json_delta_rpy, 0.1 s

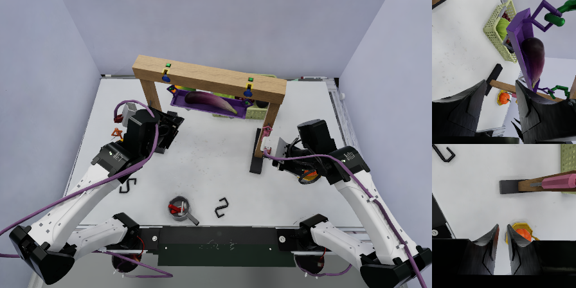R 190 -195 209, 38 49 -79, 92 -27 28, 15. L 286 136 282, 87 -19 -46, 34 -44 83, 47. Camera -172 21 944, 51 -1 -86, 0 -100 1

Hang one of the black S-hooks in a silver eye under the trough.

{"right": {"position": {"x": -3.0, "y": 6.4, "z": -7.4}, "rotation": {"roll": 1.0, "pitch": 0.9, "yaw": 2.0}, "grip": 0.15}, "left": {"position": {"x": -3.9, "y": 8.1, "z": -8.1}, "rotation": {"roll": 2.1, "pitch": 0.3, "yaw": -1.0}, "grip": 0.50}}
